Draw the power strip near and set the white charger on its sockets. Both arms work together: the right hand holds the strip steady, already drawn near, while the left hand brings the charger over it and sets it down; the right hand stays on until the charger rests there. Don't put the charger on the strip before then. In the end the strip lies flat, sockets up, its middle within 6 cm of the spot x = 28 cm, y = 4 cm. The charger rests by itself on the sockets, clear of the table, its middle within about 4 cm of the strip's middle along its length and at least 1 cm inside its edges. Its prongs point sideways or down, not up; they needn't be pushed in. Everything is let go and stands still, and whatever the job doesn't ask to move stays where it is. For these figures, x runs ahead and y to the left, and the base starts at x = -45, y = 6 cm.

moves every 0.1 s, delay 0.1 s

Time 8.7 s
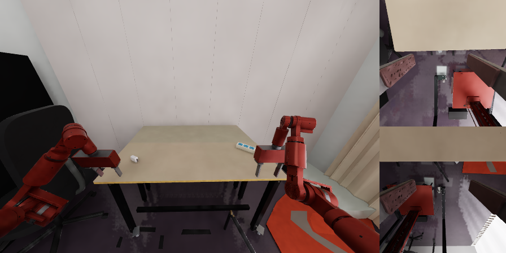C524 R604621355501600495600499501094e598593315 L393620355501598520600499500094e365593304 E500524

B518494509
B518494509
B518494508
B518494508
B518494508
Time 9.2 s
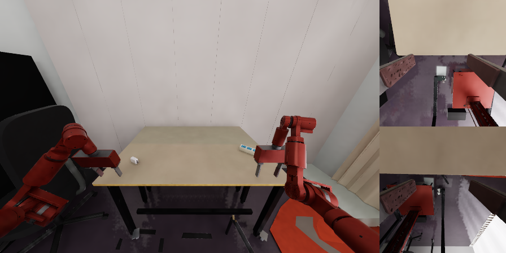C525 R603622355501600495600499501094e597594314 L393620355501598520600499499094e364594304 E500524

B518494508
B518495508
B518495509
B518495509
B518494508
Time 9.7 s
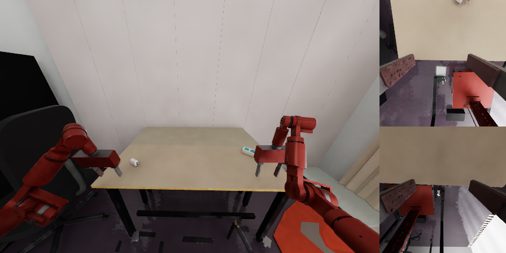C524 R605620356501600495600499501094e599592315 L395619355501598520600499500094e367592304 E500524

B518494508
B518494508
B518494508
B518494508
B518494508
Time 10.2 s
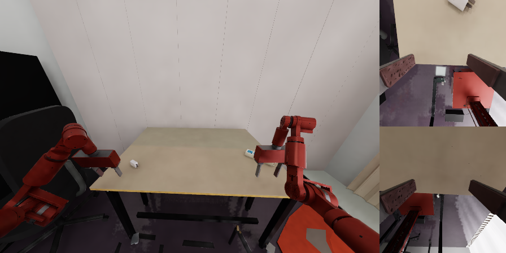C525 R604620355501600495600499501094e598592314 L393619354501598520600499500094e365592303 E500524

B518495508
B518495508
B518495509
B518494509
B518494508
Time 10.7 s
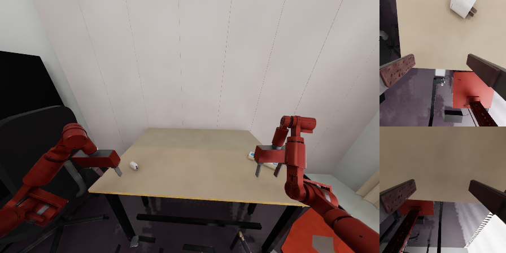C525 R604622355501600495600499501094e598594315 L393620355501598520600499500094e365594304 E500524

B518494508
B518494508
B518494508
B518494509
B518494509
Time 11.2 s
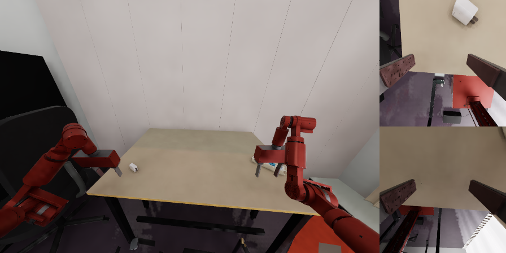C524 R605621353501600495600499500094e598593312 L394620355501598520600499499094e365593304 E500524

B518495508
B518495508
B518495508
B518494508
B518494508
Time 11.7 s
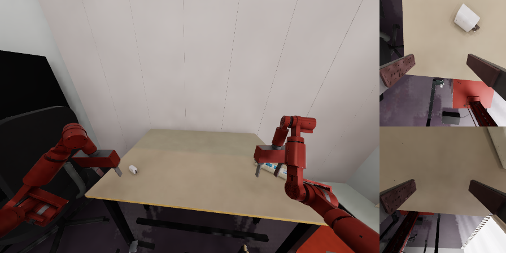C524 R603619354501600495600499500094e596591313 L392618357501598520600499498094e363591307 E500524

B513495506
B509497504
hold
hold
hold
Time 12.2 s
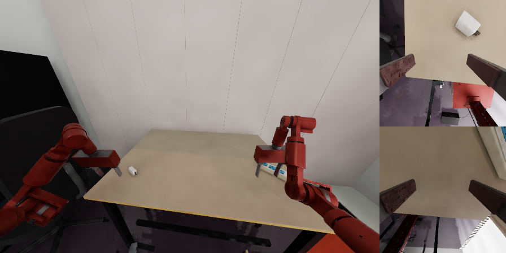C525 R608622355501600495600499501094e603594314 L398620355501598520600499500094e370594304 E500524

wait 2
R506499501503497500500 L502499503502497500500
R511498502506495499500 L504498505504493499500
R513499503507494500500 L505498505504493500500
R513499502506494501500 L505498505503493500500
R513499502506494500500 L505498506503492500500
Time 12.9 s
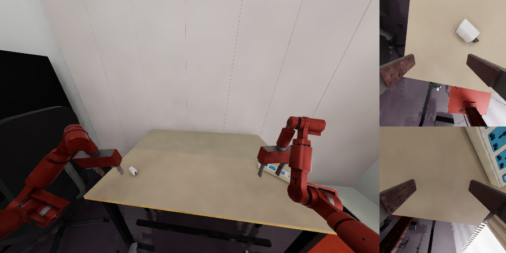C525 R613621356501600505599499510094e606597313 L399619357499597525599498511094e372595304 E500524

R513499503507494500500 L505499506503492501500
R513499502507494501500 L505499506504493501500
R513499502507494502500 L505498506504493501500
R513499502507494502500e506506495 L505499505503493501500
R513499502507494501500e505506495 L505499505503493501500
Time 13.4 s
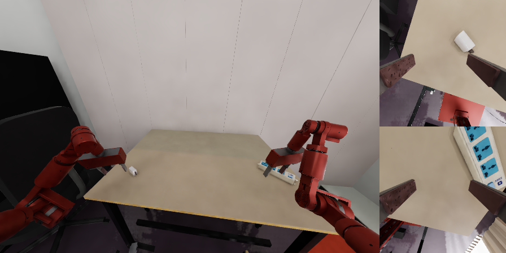C525 R619620357498599517598499521094e611600310 L401619360494595531597498524094e375596306 E500524

R513499503506495501500 L505499505503492501500
R513500503506495502500 L505499506503492501500
R513500502507494502500 L505499506503493501500
R513500502507494502500 L505499505504493501500
R513499502506494502500 L504499505504492501500
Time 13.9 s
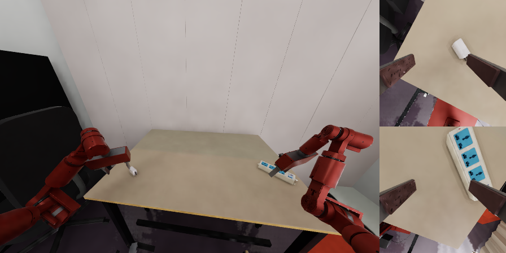C525 R626620359492595528595499531094e616603307 L404619363487593535592498538094e380597307 E500524

R512499502506494502500 L505499506503492501500
R513500502507494502500 L505499506503493502500
R513500502507494503500 L505500505503493502500
R513500502506494503500 L505500505503492502500
R513500502506494503500e518504490 L505499505503492502500
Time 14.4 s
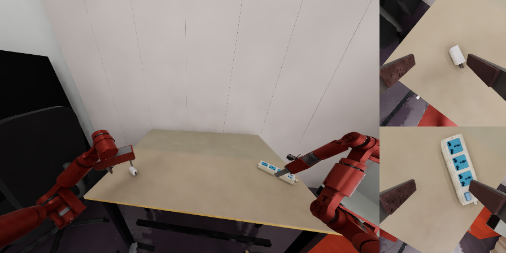C525 R633620360482590540590498543094e623606303 L407619366478590538585498553094e387598310 E500524

R513499502506495503500e519504489 L505499505503493502500
R513499502506494503500 L505499506502493502500
R513500502506494503500 L504500506502493502500
R512500502506495503500 L504500505503493502500
R507500501503497502500 L503500503502496501500
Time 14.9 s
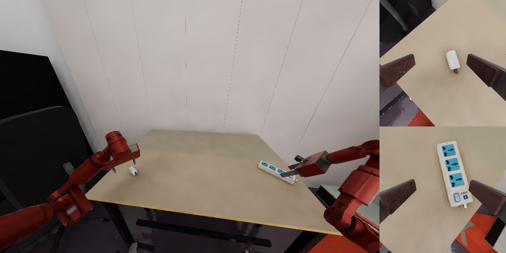C525 R639620361473584547585498552094e630608298 L409619369470587539578498563094e392597311 E500524

R506500501503497502500 L503499503501496501500
R509500502504496503500 L503499504502494502500
R508500502504497502500e512500492 L503499503502496501500
R507499501504497502500e512500492 L503500502501496501500
R508500500503497502500 L503500503501495501500
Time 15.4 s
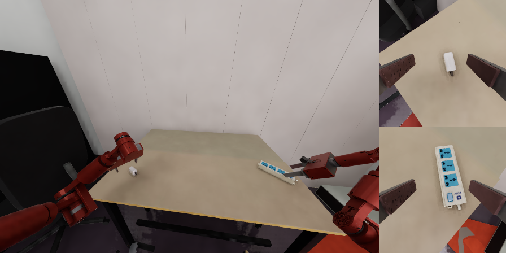C525 R643620362466579550582498558094e634608295 L411620370465585538572498570094e396597312 E500524

R507500501502497502500 L503500503501496501500
R506500501502497502500 L502500503501497501500
R506499501503497502500 L502500502501497501500
R505499501503498502500 L502499502501497501500
R505500501502498501500 L502499502501498501500
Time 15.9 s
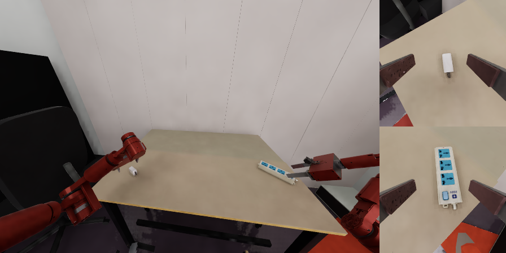C525 R646620362460576552578499562094e638607294 L412620371460584537566499575094e400596313 E500524

R504500501501498501500 L502500502501498501500
R504499501501499501500 L501500501501498501500
R504499501502499501500 L501499501501498501500
R503500501
R502500500501499501500 L501500501500499500500
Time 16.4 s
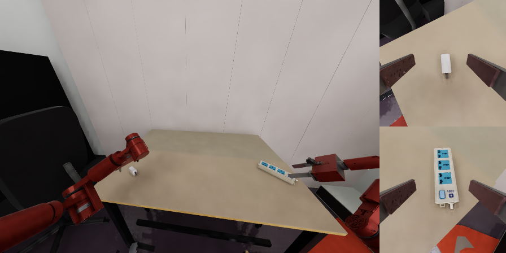C525 R648621363457573553577499564094e640607293 L412620372457583537563498577094e402596314 E500524

R502499500e507499495 L501500501500498500500
R503500501501499501500e507499495 L501499501
R503500501 L501499501501499501500
R502499500501499500500 L501500501
R503499500502498500500 L501500501500499501500
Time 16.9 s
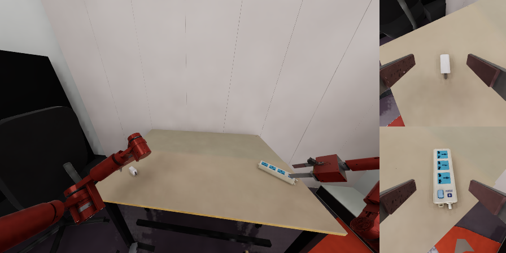C525 R649621363455572553575499566094e642606291 L413620373456582536561498579094e403595314 E500524

R503500501 L501499501500498501500
R503500501501499501500 L502499501
R502499501 L501500501501499500500
R502499500501499501500 L501500501
R503500500 L501500501500498500500
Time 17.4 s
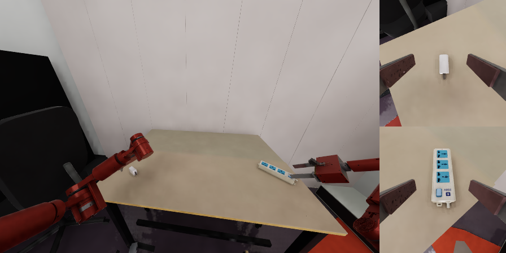C525 R651621363452570553574499568094e643606291 L413620373454581536559498580094e405595314 E500524

R502500501
hold
hold
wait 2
R501504500 L501504501
R501510499500499501500 L502509501
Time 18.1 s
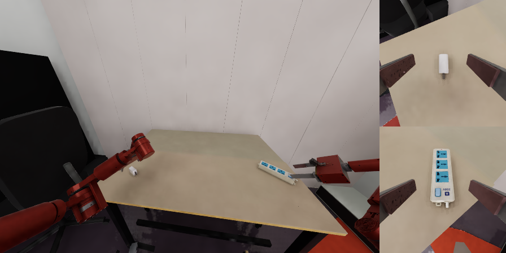C525 R651622363452570554573498568094e644606290 L414621374453581535558498581094e405595314 E500524

R500512499 L502511501
R499512500500499500500 L501512501
R499512501 L500512501500499500488
R499512502500499500500 L499512501500499500488
R498512502500499501495 L499512502500500500483
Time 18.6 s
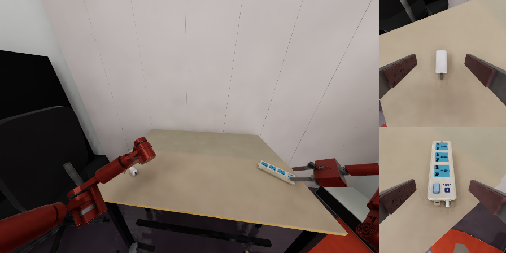C525 R652628363451569553572499569094e643608288 L414627374454581535558498582084e405598313 E500524

R497511502500500501495 L499512502500500500486
R497511503500500500495 L497512502500500500482
R497511503 L497511502500500500486e502509495
R498506502500500500460 L498506501499500501460e504506496
R499501501500500500460 L500502500499500500460
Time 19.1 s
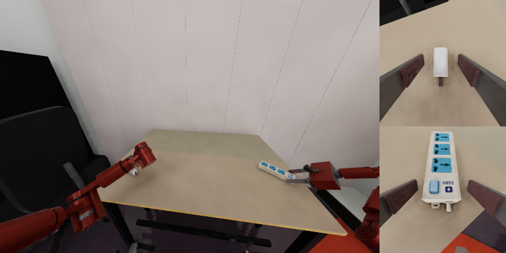C525 R650634365450569553572499569072e642610287 L413633375453581534558499582045e405601311 E500524

R500500500500500500460 L500500500500500500460
R500500500500500500460 L500499500500500500474
R500500500500500500460 L500499499500500500477
R500500500500500500460 L500499500500500500477
L500500500500500500477
